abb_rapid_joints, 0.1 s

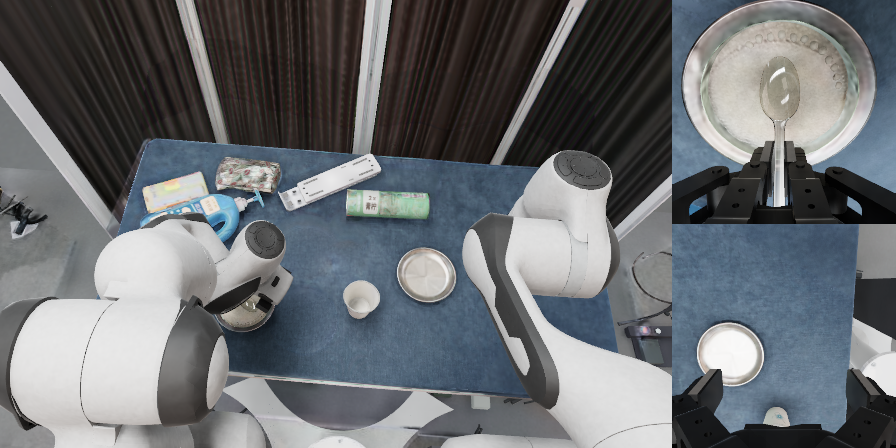R joints 0 -40 -1 -154 0 113 46, 329 -254 306, -1 1 -100, -100 2 1, 85. L joints 8 -4 -10 -164 47 156 22, 348 258 77, 6 31 -95, -92 39 7, 7. Camera -46 34 1172, 46 1 -89, 6 -100 2
T_ROB_R: MoveAbsJ [0.4,-40.4,-1.0,-153.8,-0.2,112.7,45.9], vmax, fine, tool0;
T_ROB_R: g_MoveTo 84.9;
T_ROB_L: MoveAbsJ [7.9,-4.2,-10.2,-163.8,46.7,155.7,22.5], vmax, fine, tool0;
T_ROB_L: g_MoveTo 6.8;

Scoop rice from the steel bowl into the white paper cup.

T_ROB_L: MoveAbsJ [8.0,-3.8,-10.2,-163.5,47.0,155.3,22.2], vmax, fine, tool0;
T_ROB_L: g_MoveTo 0.3;
